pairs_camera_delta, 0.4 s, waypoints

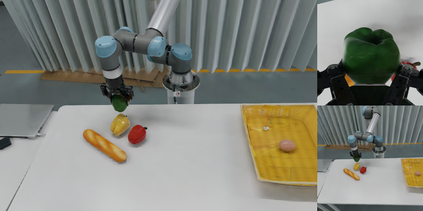R -176 -13 1023, 6 71 71, 97 13 -21, 73. Camera 824, -6 -71 -70

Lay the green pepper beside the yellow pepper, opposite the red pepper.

position x=-95 y=+33 z=+37 rotation rx=+1.3 ry=+15.5 rz=+15.4 grip=-40
